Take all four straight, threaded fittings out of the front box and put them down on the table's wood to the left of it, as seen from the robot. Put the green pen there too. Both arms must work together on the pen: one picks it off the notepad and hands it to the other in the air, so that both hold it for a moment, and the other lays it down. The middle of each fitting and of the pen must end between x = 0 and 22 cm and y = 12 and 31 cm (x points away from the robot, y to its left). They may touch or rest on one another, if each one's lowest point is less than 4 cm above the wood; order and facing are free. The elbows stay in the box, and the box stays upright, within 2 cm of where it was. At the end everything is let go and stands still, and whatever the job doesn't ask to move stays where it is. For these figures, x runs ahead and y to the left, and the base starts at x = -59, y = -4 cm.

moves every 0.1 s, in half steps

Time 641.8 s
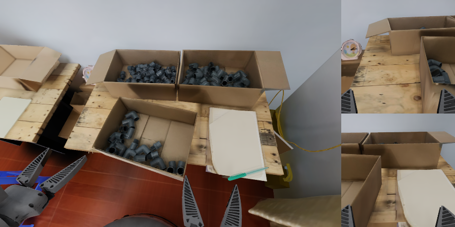C560 R516615260515545588598502482119e478593108 L407615282517545588598502480118e365592131 E500530

R501500494497496496500 L498498492498504502500 E498499
R502500489496490493500 L497498486497508505500
R504500477491480487493 L492496471493516507492
R507504464488472480493 L489496457490522512492
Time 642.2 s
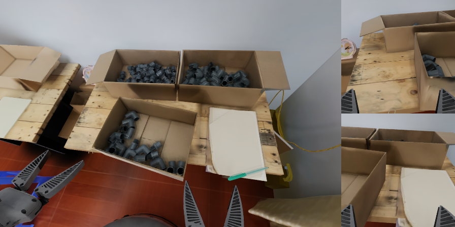C560 R516615257509547588600495493114e485594106 L406614278523549584596505471112e359591132 E500530

R514504456485468476489 L480496449489526516488
R515506452485464475493 L478494443489530516491
R519502451484464473490 L473492444489530518487
R521500451484464471493 L474494444487530519492
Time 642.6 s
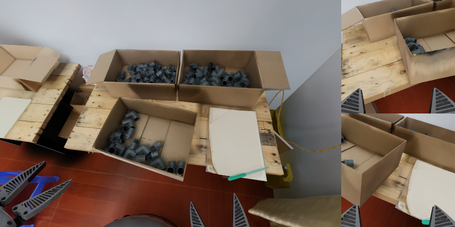C560 R517617247495557582596479520099e506592101 L404614265534559573586511450094e342584134 E500530

R519498453484464473490 L474490444487530519488
R520496455486464472493 L471486447489530518491
R520494455486462472490 L471486449489530518487
R518494456484462473493 L471486449489530518492
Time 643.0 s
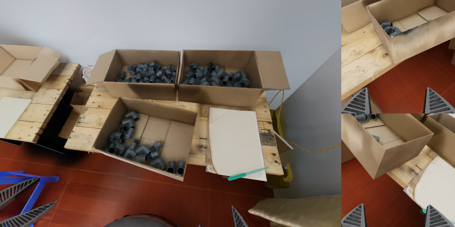C560 R518618237485568572581466548084e525583097 L401613253542570558571515431077e327569137 E500530

R522494457486464472490 L471484449489530518488
R524492458486464472493 L474482450489532518491
R520494457486462472490 L474482450491532518487
R522490459486464472493 L470480453491530516492
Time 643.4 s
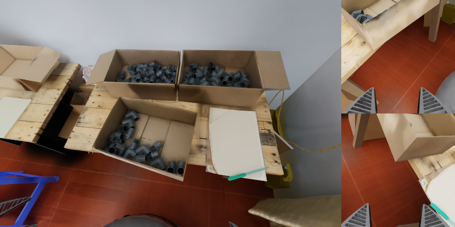C560 R520619227481578559557460572070e537572095 L397612240544580540550515415059e317553139 E500530

R520492457486464472490 L476482450489530516488
R520490459487462474494 L474478454491530518491
R518492460487462474490 L475476456493530516487e483414507
R518490460487464474493 L475476456493530516492e487416509
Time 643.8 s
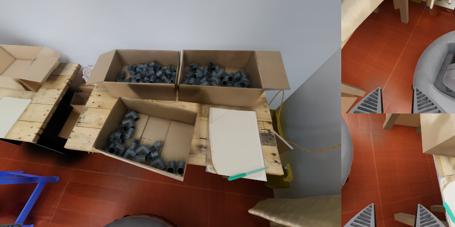C560 R523620219482587546532461586058e542565096 L394612228543587524530511405043e314539140 E500530

R514492460487464474490e526446509 L473470465495526515490
R514492460487462474493e524444509 L480470471495524513493
R524476467489462474490 L488480480496518509494
R519484464489462474493 L494482491499512504500e499464504
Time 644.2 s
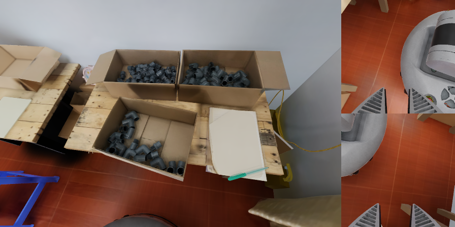C560 R525620209488594532500468595043e546556098 L390609220537592512513507401031e314531142 E500530

R511492463487466476491 L495492497500506502500e498464500
R512490467489468478495 L496480511
R512470489497478484500 L500486508
R509474496500486490500 L502496502
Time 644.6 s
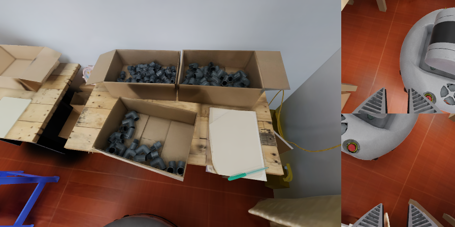C560 R527621201497598521475479594034e548547100 L390608220536592511510508401030e313526142 E500530

R504484499499492494500
R502492500 Le500486500
R499490504 Le500486500
L500488508
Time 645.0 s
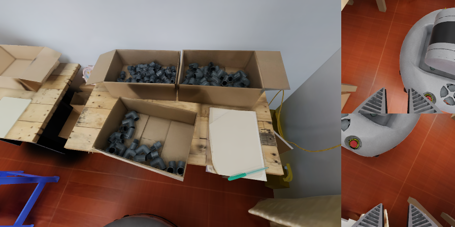C560 R528619201498598521472480594034e549545101 L390607220537592511510508401030e313525142 E500530

L500498500
L499506496
L499506496
hold
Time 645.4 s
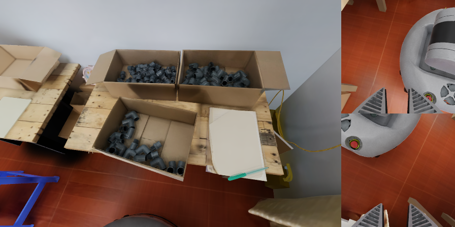C560 R528620201498598520472480594034e549545101 L390608220536592511510508401030e313525142 E500530

hold
hold
hold
B505500499
B510501497
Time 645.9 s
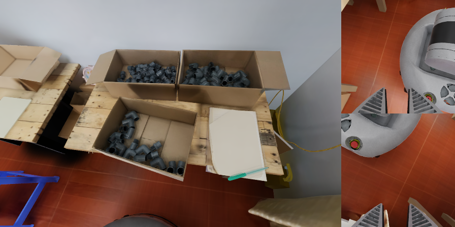C560 R528620201498598520472480594034e549545101 L390608220537592511510508401030e313524142 E500530

B515501496
B519501495
B521501495
B521501494
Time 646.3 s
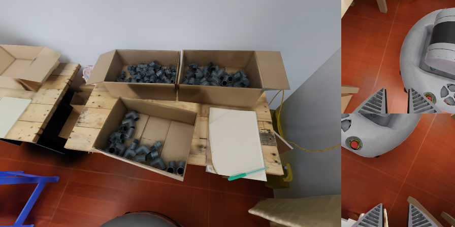C560 R529620204498598520473480594034e549545104 L391608224537592510509508401030e314524147 E500530

B522501494
B521501494
B522501494
B522501494
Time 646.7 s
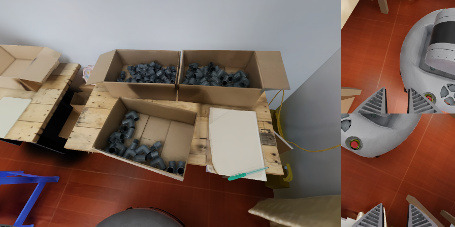C560 R531620208499598520474480595034e550545107 L393608230537592510508508401030e315524154 E500530

B522502495
B522502495
B522502495
B522502494
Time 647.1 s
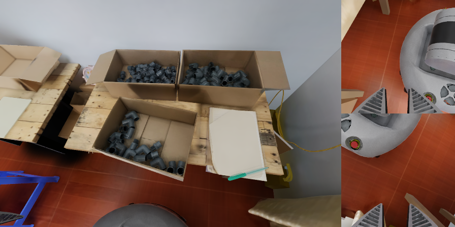C560 R532620212499598520475480595034e550545111 L395608235537592510507508401030e316524160 E500530

B521502494
B521502494
B521502494
B522502495
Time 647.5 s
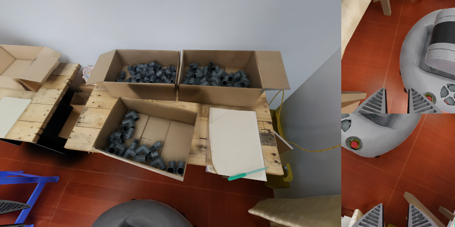C560 R534620216499598520476480595034e551545115 L397608241537592509505508400030e317524167 E500530

B522502495
B522501495
B522501494
B522501494
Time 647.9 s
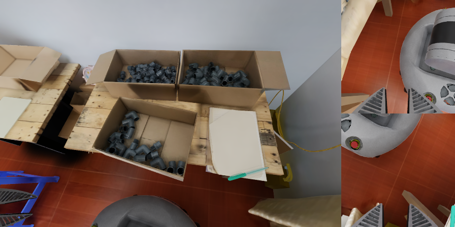C560 R535620219499598520477480595034e551545118 L399608246537592509505508400030e318524172 E500530

B522501494
B522501494
B522501495
B521501495
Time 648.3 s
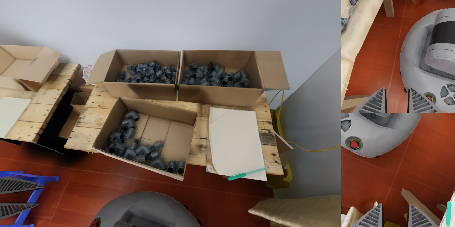C560 R537620224499598520478480596034e551545122 L401608252537592508503508400030e319524180 E500530

B521501495
B521500495
B522500494
B522500494
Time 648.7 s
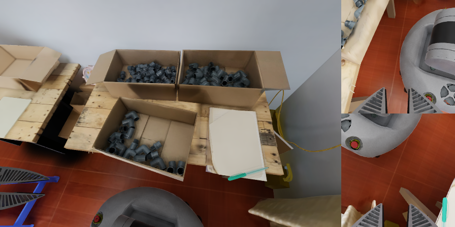C560 R538620227500598520479480596034e552545125 L403608257537592508502508400030e320524185 E500530

B522500494
B522500494
B522500494
B522500495
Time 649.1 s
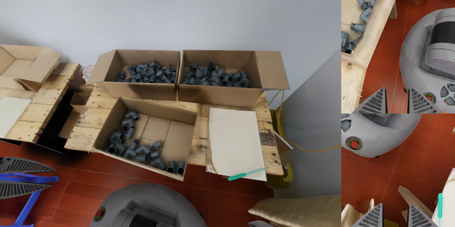C560 R540620231500598520481480596034e552545130 L405608263537592507501508400030e322524192 E500530

B522499495
B522499495
B522499494
B522499494
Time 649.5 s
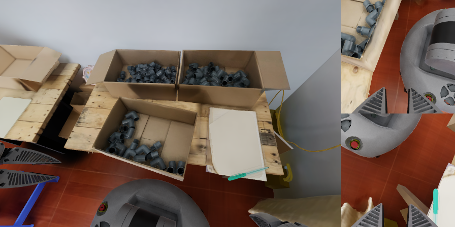C560 R542620235500598520481480596034e553545133 L407608268538592507500508400030e323524198 E500530

B522500494
B522500494
B522500495
B522500495
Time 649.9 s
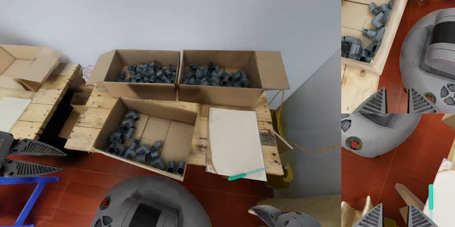C560 R544620239500598520483480596034e554545137 L410608274538592507499508400030e325524205 E500530

B522499495
B522499494
B522499494
B522499494
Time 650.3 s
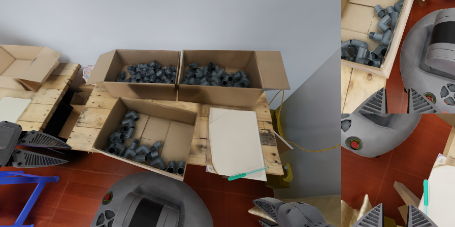C560 R546620243501598520484480597034e555545141 L412608279538592506497508400030e326524211 E500530

B522500494
B522500495
B521500495
B521500495
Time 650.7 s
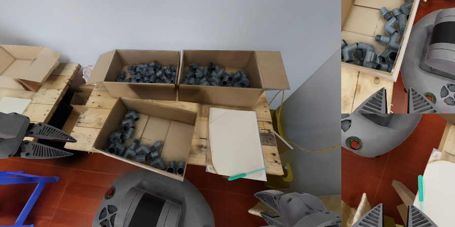C560 R548620247501598520485480597034e556545144 L414608284538592506496508400030e328524218 E500530

B521499494
B522499494
B522499494
B522499494
